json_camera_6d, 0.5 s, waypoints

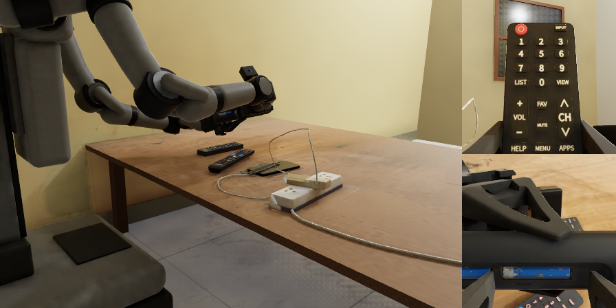R 37 -135 1219, -40 16 90, 88 -20 42, 59. L 31 -132 1251, 90 -26 -35, -25 -96 8, 45. Camera 341, 0 -97 -25
{"right": {"position": [0.037, -0.135, 1.219], "rotation": [-0.249, -0.966, 0.067, 0.884, -0.198, 0.423], "gripper": 0.059}, "left": {"position": [0.031, -0.132, 1.251], "rotation": [0.355, -0.020, 0.935, -0.254, -0.964, 0.076], "gripper": 0.045}}

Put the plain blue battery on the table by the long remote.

{"right": {"position": [0.033, -0.134, 1.229], "rotation": [-0.248, -0.967, 0.066, 0.882, -0.197, 0.429], "gripper": 0.060}, "left": {"position": [0.031, -0.132, 1.252], "rotation": [0.356, -0.019, 0.934, -0.252, -0.965, 0.077], "gripper": 0.000}}
